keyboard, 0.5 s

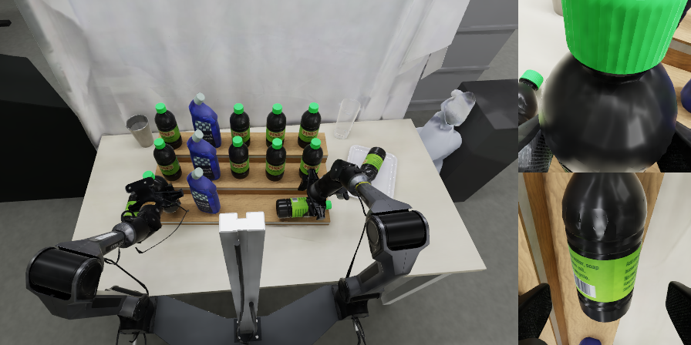R 153 853 457, -36 93 10, 9 14 -99, 86. L -315 819 477, -13 58 81, 95 -15 27, 65. Camera 976, 0 83 56, 100 0 0

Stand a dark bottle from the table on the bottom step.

L> d9 f28 w2 e1 j3 x27
